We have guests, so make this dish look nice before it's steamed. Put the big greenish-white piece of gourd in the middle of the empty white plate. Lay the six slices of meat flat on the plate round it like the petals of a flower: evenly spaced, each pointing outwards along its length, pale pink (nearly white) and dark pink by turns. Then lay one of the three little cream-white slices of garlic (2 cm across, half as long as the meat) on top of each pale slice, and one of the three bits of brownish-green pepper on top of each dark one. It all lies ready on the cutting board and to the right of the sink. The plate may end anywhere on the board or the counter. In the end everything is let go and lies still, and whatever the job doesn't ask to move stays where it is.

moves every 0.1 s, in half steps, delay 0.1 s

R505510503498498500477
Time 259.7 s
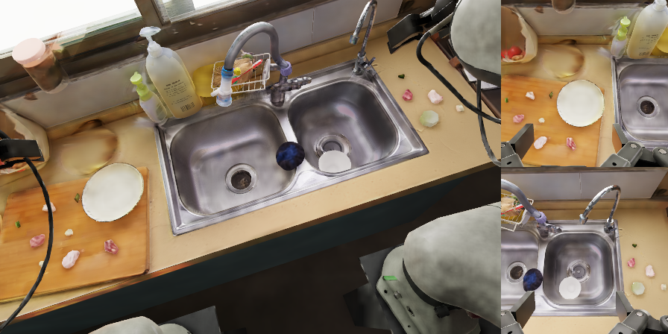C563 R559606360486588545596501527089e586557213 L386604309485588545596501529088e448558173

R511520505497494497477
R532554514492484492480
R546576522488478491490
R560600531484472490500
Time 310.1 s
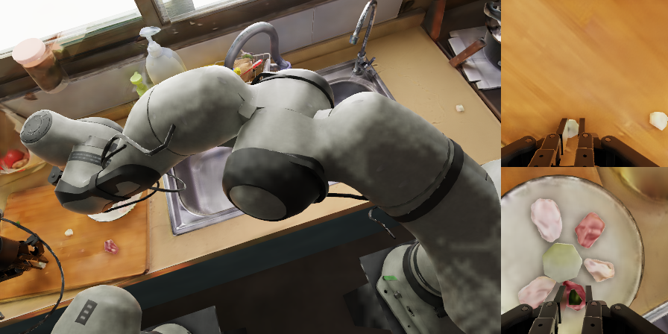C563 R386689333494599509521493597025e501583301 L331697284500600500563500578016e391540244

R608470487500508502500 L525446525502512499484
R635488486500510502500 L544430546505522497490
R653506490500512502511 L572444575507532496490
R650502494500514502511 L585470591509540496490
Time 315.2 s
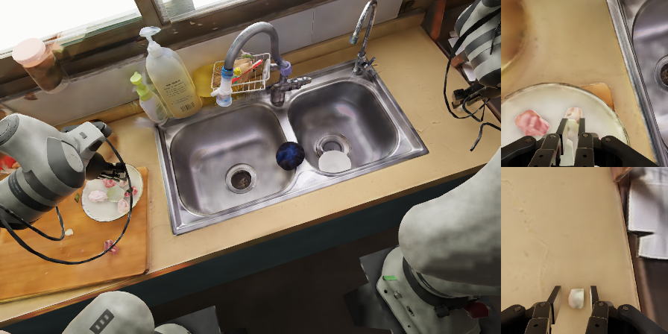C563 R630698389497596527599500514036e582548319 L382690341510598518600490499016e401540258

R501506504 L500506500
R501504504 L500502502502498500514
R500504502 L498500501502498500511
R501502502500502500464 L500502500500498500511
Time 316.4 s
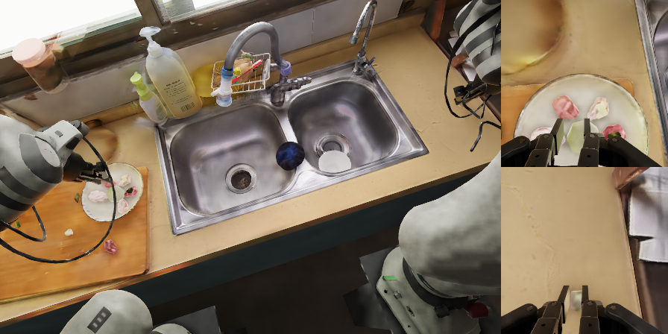C563 R623690390496596527599499516017e579544313 L365684335507599515599491513027e402539253

R378452470494492499490 L375502457490474500500
R369484462493490496490 L377500455489474502500
R369494464495490497490 L377500457489474503500
R370500458495490497490 L377500457489474502500
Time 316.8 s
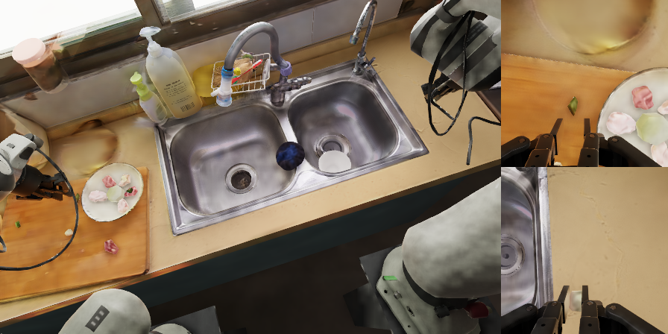C563 R599684384496597523597499523017e573536299 L342684327505599510595492531027e395541253

R373500456495490497490 L375502457489474502500
R371498454495490497490 L377504457491474502500
R372498452495488497490 L379508458491474504500
R373498448494488499490 L403518468491480502500
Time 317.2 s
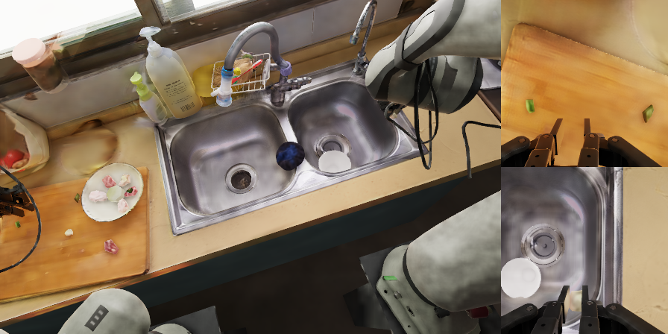C563 R571684376496598519595498531017e570533291 L315684317502600504587497549027e386546254

R375498447496490499490 L423524477493486502500
R374498444496490499490 L463520491498492501500
R374500444494490499490 L484512496
R374498442494490499490
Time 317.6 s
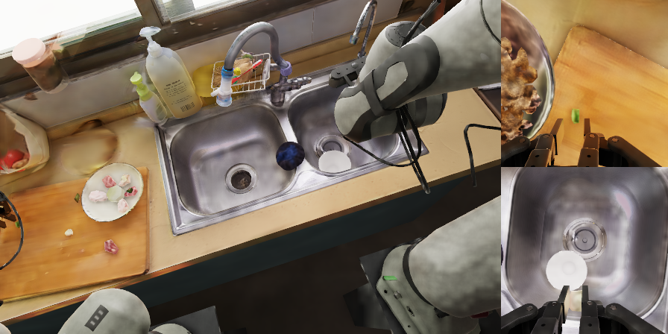C563 R544684364495599515592498540018e567532285 L302689312501600500582499557027e379552256

R374498444494490499490
R374498442496490499490
R376500443494490499490
R376502445494490499490
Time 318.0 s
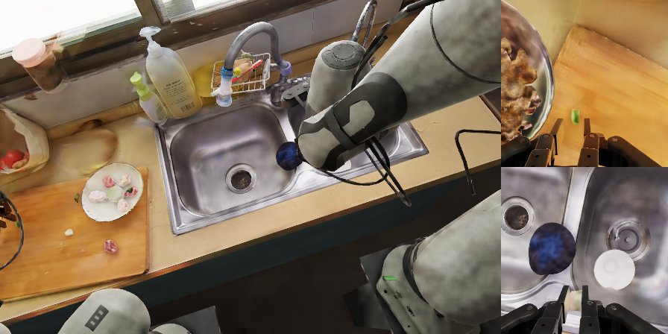C563 R514683351495599511587499549018e561533283 L302689312500600500582499557027e378552256

R375502449494490499490
R373500448494488499490
R373500448494488499490
R372500452496490499490
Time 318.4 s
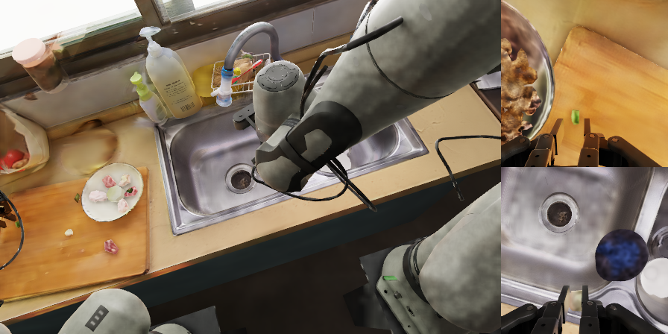C563 R490683340495600507583501556018e554534285 L302689312500600500582500557027e379552256

R373502454496490499490
R372502458497490497490
R371500462495490497490
R368500466496488499490
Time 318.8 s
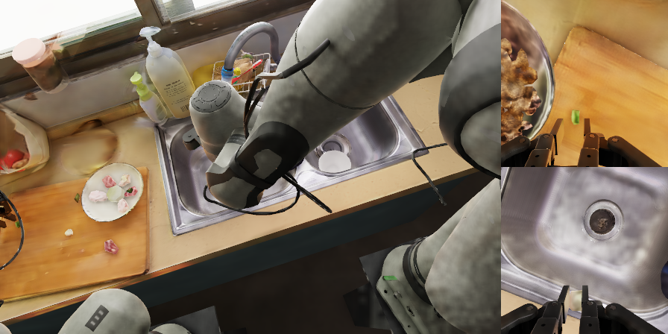C563 R459683329495600503577502563018e540540291 L302689312500600500582500557027e379552256

R369502470496488499490
R368502474496490499490
R364502477497490497490
R362500485497488497490
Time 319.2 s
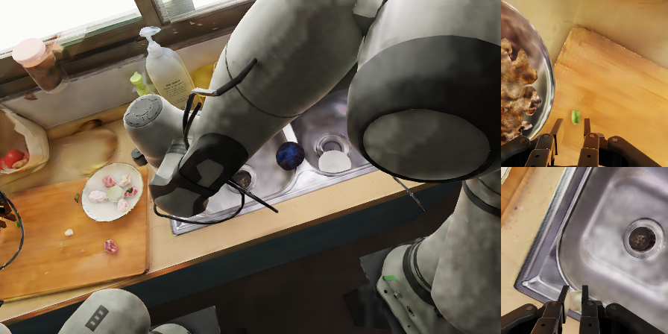C563 R434684323494600500572505569018e528548295 L302689312500600500582500557027e379552256

R361502487497488497490
R359500496498490500490
R358500500498488500490
R369500505499490498490
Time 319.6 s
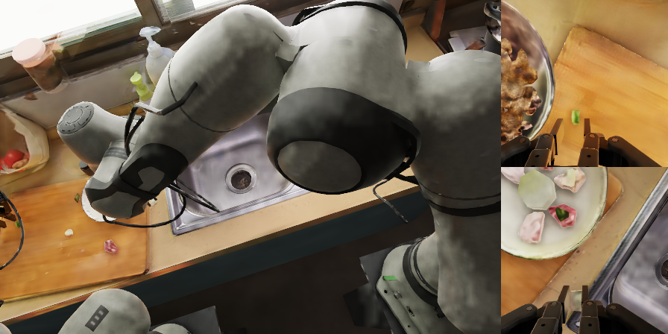C563 R405684320494600497566506575018e513563299 L302689312500600500582500557027e379552256

R380500510499490498490
R419498511500494498490
R453498507500496498490
R484498504
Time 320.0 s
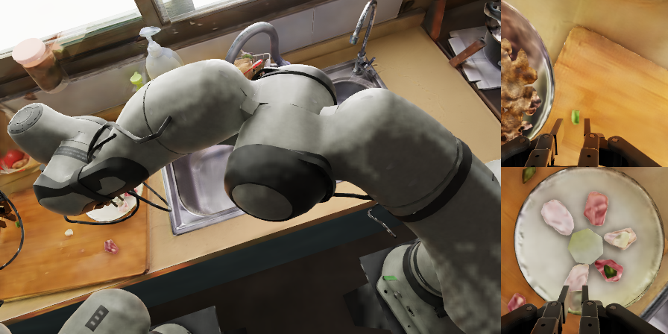C563 R384684321495600495561507579018e500583300 L302689312500600500582500557027e379552256

R497496503
hold
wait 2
R500504502 L500504500503500503500
R497510505 L500508500508500508500
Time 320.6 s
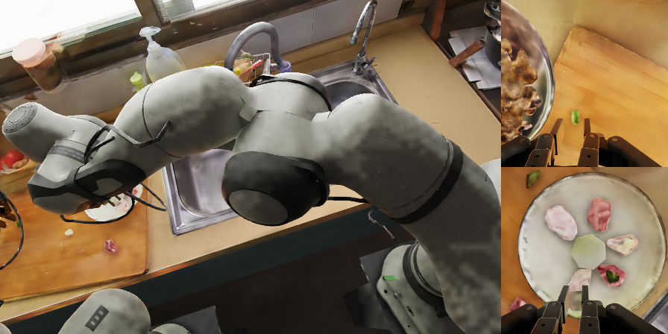C563 R383684322495600495561507579018e499586299 L302689313500600501582500557027e378552256

R495522505 L503520497516500512500
R495528503 L505526495518500513500
R496526501 L503526495513500507500
R498518501 L504524501
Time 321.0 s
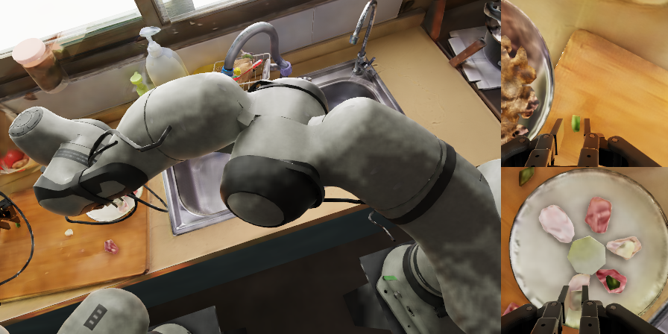C563 R382688322495600495561507579018e498588300 L302694312492599510582501558027e378552255

R498510501 L501514504
R498506501 L500508502
R498502500500502500514
R498500500500502500509 L500502500
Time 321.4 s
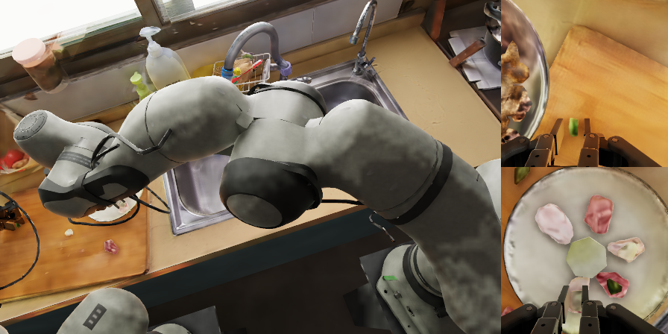C563 R382690322495600495561507579018e497589300 L302696312492599511582500558027e377553255

R498500500500500500509 L500502500500500500473
L500502500500500500473
R502488500 L500500500500500500476
R506474501 L502502500500500500485
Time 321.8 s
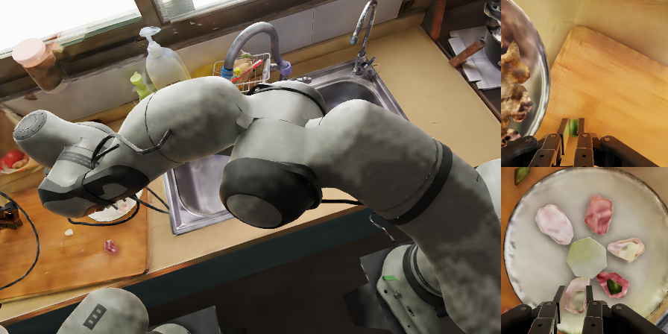C563 R382690322495600495561507579026e498588300 L302697312492599511582500558012e377553255

R540436506 L504488501500500500491
R570410507 L506476501500500500491
R611410511500500500500 L530448512500500500491
R629430511500500498500 L555430520
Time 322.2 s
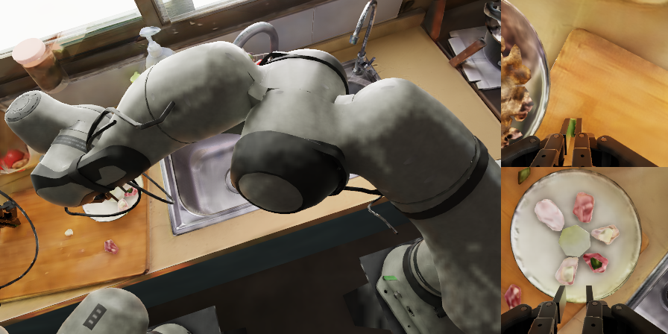C563 R391676324496600496561506579026e505574300 L303694313491599512582500558009e379551255

R639472512 L594444537504500501491
R637490513502500500500 L613468544505500503491
R637502513 L624494547505500505491
R637502511502500500500 L622498548505500505491
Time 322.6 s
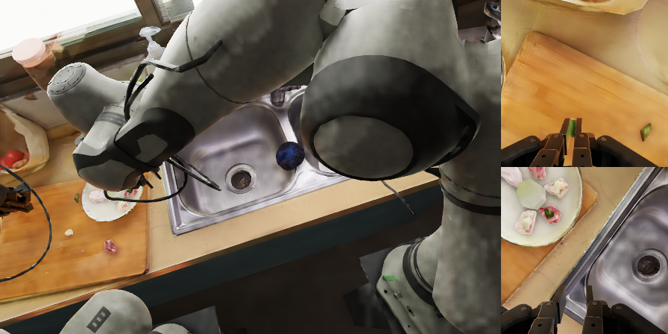C563 R419669328497600497562504579026e524551298 L322684321490599514582500557009e391543254

R637500513500500498500 L620496548505500505491
R636500515 L618498548505498503491
R635500513502498500500 L618498548505498503491
R635500513 L616496547505500505491
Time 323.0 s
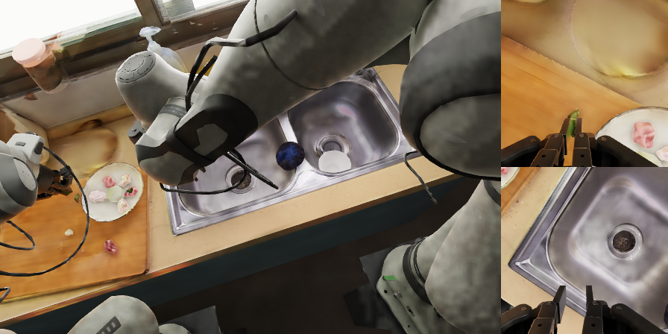C563 R448669332499600498562502579026e540540291 L348684333488598518582500558009e402540256

R635500513502500499500 L594500537
R634500514 L573502528
R622500515 L532502514501498502491
R611500511502500500500 L512502503
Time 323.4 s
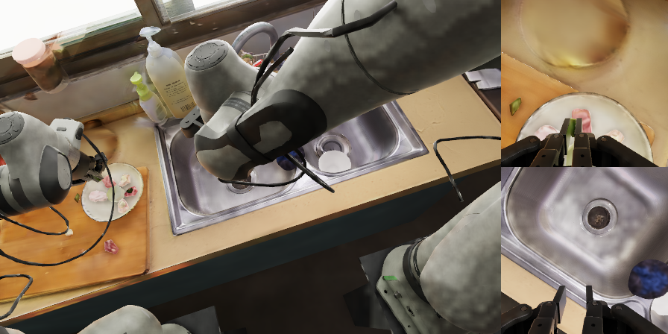C563 R476669335500600499562501579026e554533282 L367685341486597519582500558009e408539258

R571500505
R541500502
R510500500
R506500501
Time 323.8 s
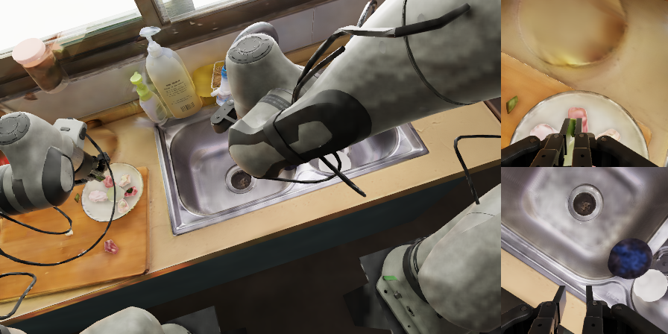C563 R489669337500600500562500579026e561532275 L368685341485597520581500558009e408539258

hold
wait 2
L501506502
L501510502
L501520502
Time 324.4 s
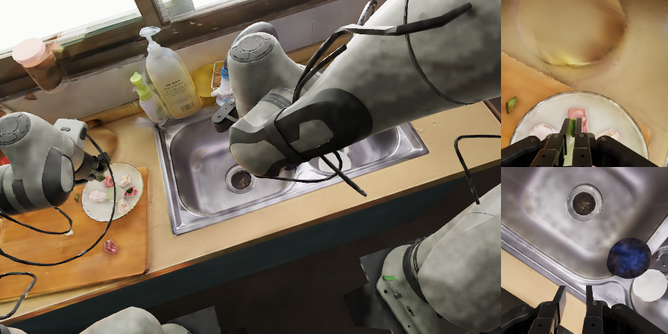C563 R490669337500600500562500579026e561532275 L368685341485597520582500558009e408539259

L498524501
L498524501
L499520504
L499512504
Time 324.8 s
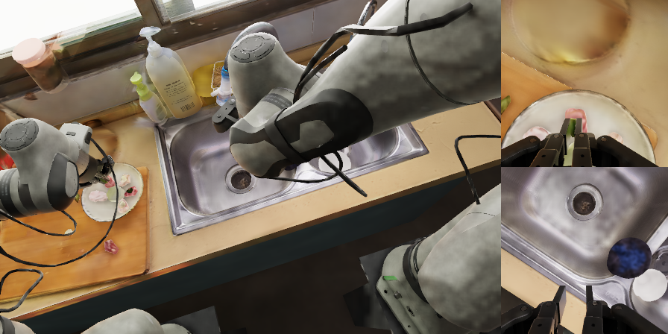C563 R490669337500600500562500579026e561532275 L368690341486597520582500558009e406541262

L500506502
L498502500500500500514
L500500500500500500511
L500500500500502500511
